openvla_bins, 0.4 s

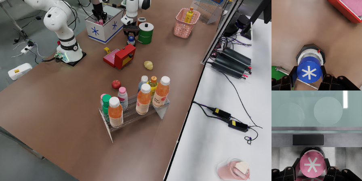R -306 -622 1333, 2 48 88, 89 40 -23, 52. L -40 -469 1320, -5 50 86, -100 -5 -2, 52. Camera 877, 5 -59 -81

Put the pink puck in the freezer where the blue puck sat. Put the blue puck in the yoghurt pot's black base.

128 128 128 128 128 128 35 128 128 128 128 128 128 32
